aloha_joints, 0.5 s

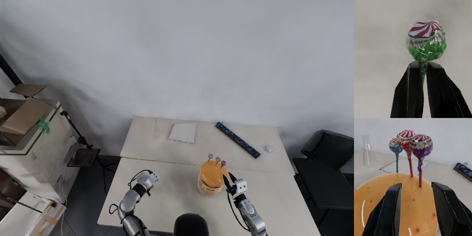R joints -17 -61 -30 -34 81 44 -5, 327 -190 266, 93 37 -5, 37 -93 0, 25. L joints -87 64 -79 17 -41 67 -50, 309 230 36, 5 -8 -100, -70 -72 3, 4. Camera -57 64 1064, 69 2 -72, 6 -100 3
[-1.520, 1.111, -1.371, 0.294, -0.721, 1.167, -0.870, 0.05, -0.293, -1.063, -0.528, -0.587, 1.407, 0.774, -0.095, 0.31]

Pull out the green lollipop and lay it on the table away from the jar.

[-1.505, 1.038, -1.411, 0.419, -0.685, 1.148, -0.880, 0.00, -0.359, -1.082, -0.479, -0.559, 1.426, 0.777, -0.163, 0.31]
